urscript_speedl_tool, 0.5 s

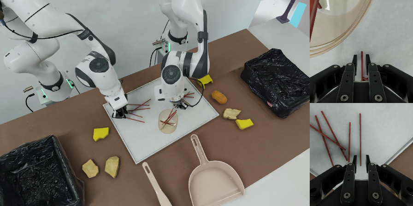R -145 917 494, 16 99 -5, -27 0 -96, 22. L 116 939 562, 16 97 20, -75 -2 66, 19. Camera 961, 0 85 52, 100 0 0

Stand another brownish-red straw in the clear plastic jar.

speedl(in_tool([0.000, 0.000, 0.000, 0.00, 0.00, 0.00]), a=5) # right
rq_move(190) # right
speedl(in_tool([0.001, 0.001, 0.005, 0.00, 0.00, 0.00]), a=5) # left
rq_move(201) # left
